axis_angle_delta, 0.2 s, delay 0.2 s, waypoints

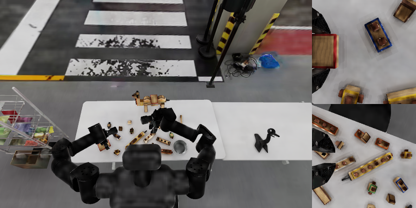R 424 -47 231, -7 26 -96, 96 30 0, 21. L 384 340 45, 2 2 -100, -88 -47 -2, 63. Camera -94 -38 1429, 53 -4 -85, -4 -100 2

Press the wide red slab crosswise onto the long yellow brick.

right position: 0.0 0.1 0.0; rotation: 0.81 0.38 -0.44 0.3; gripper: 2.1
left position: 6.8 -6.3 4.0; rotation: -0.02 0.01 1.00 24.9; gripper: 4.8
